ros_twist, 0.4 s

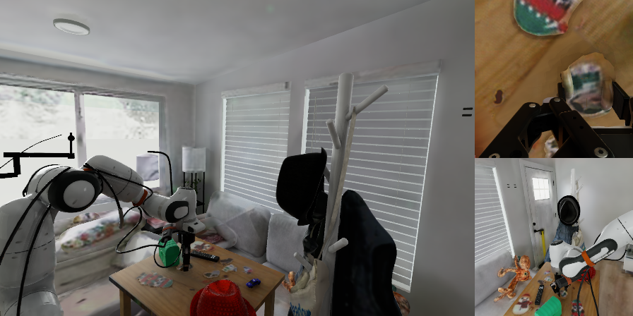R 512 76 41, -4 0 -100, 54 84 -2, 50. Camera -38 -744 647, 72 69 -12, 69 -72 3

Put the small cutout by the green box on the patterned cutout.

twist: {linear: {x: -0.122, y: 0.055, z: 0.001}, angular: {x: -0.01, y: 0.00, z: 0.11}}
gripper: {position: 0.040}
